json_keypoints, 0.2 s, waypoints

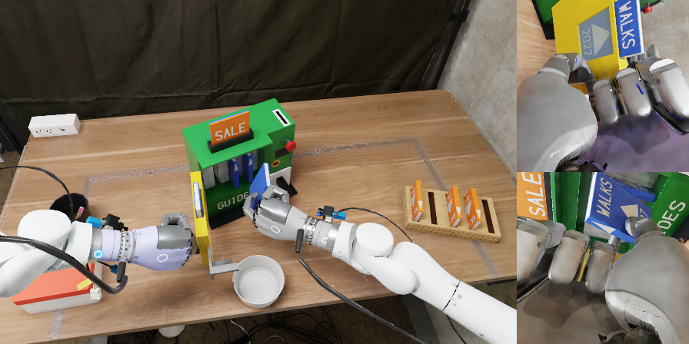R 558 -7 140, 98 3 -20, -5 -91 -41, 9, tips -57 -152 226, -55 -169 227, -30 -142 132, -9 -145 129, 10 -152 121. L 480 176 163, 83 -27 -48, -31 -95 0, 0, tips -46 170 207, -49 177 211, -24 157 120, -4 160 116, 15 165 107. Camera 35 94 876, 62 -11 -77, -18 -98 0
{"right": {"points": [440.6, -10.8, 164.2, 558.9, 6.2, 146.3, 557.4, -19.8, 134.5], "thumb": [-57.4, -151.7, 226.1], "index": [-55.4, -168.6, 227.4], "middle": [-30.1, -141.9, 132.1], "ring": [-9.4, -144.7, 128.6], "little": [9.5, -152.0, 120.9]}, "left": {"points": [379.7, 208.6, 220.8, 476.7, 166.3, 163.2, 482.8, 185.3, 163.2], "thumb": [-46.4, 170.0, 207.2], "index": [-48.8, 176.6, 211.2], "middle": [-24.5, 157.5, 119.7], "ring": [-3.6, 159.5, 115.9], "little": [15.3, 165.5, 107.4]}}

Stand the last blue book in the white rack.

{"right": {"points": [439.1, -3.8, 164.3, 556.1, 16.2, 144.0, 556.3, -2.5, 136.9], "thumb": [-57.5, -151.5, 226.2], "index": [-55.3, -168.5, 227.4], "ring": [-9.4, -144.7, 128.5]}, "left": {"points": [377.2, 210.6, 217.1, 473.7, 169.9, 157.7, 479.7, 189.0, 157.6], "thumb": [-46.9, 169.1, 207.9], "index": [-48.6, 176.1, 211.0], "ring": [-3.6, 159.5, 116.0]}}
